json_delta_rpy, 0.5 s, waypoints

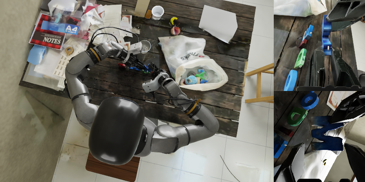R 288 -44 120, 58 51 -64, 39 51 76, 56. L 286 1 111, -14 -88 -46, -85 -13 52, 9. Camera 60 -26 800, 15 4 -99, 26 -97 0

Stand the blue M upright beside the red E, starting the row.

{"right": {"position": {"x": -26.3, "y": -32.1, "z": 25.1}, "rotation": {"roll": 4.5, "pitch": 10.0, "yaw": -4.9}, "grip": 0.70}, "left": {"position": {"x": 3.8, "y": 64.4, "z": 15.1}, "rotation": {"roll": 10.4, "pitch": -8.6, "yaw": -5.7}, "grip": 0.00}}
